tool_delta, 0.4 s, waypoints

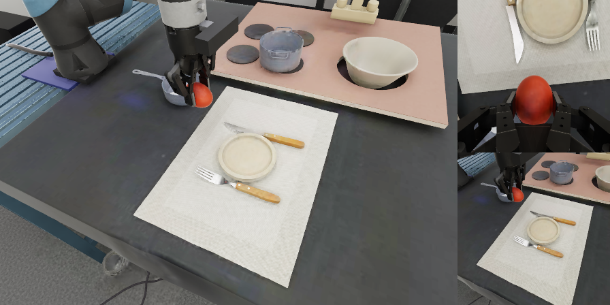R -84 350 439, -1 100 0, -52 0 -85, 44. Camera 466, -4 79 61, 100 5 0

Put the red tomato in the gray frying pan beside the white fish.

R363409517500500506460
